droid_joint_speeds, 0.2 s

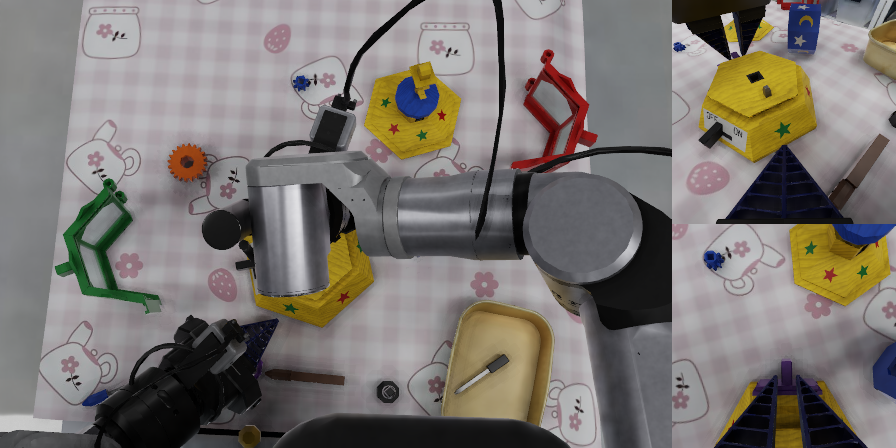R joints -94 -16 93 -80 -63 74 22, 404 30 39, 41 -12 -91, -28 -96 0, 21. L joints -31 72 -97 -129 -62 41 -15, 238 95 34, 60 -63 -50, -73 -69 0, 0. Camera 162 15 968, 21 1 -98, 3 -100 0

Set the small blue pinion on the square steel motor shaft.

[-0.04, -0.04, -0.03, -0.11, -0.02, 0.06, 0.05, 0.79, 0.02, 0.05, -0.01, -0.03, -0.06, 0.00, -0.04, 1.00]
